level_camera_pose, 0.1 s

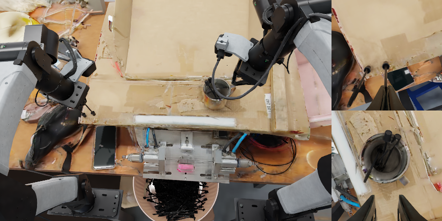R 163 488 365, -29 94 17, 41 -4 91, 24. L -257 541 340, 12 97 23, 91 -2 -41, 4. Camera 778, -4 87 49, 100 4 0
R541622341471594517541496591024 L436635335512597523591498459004

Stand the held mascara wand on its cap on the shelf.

L435637336511597520591498459000
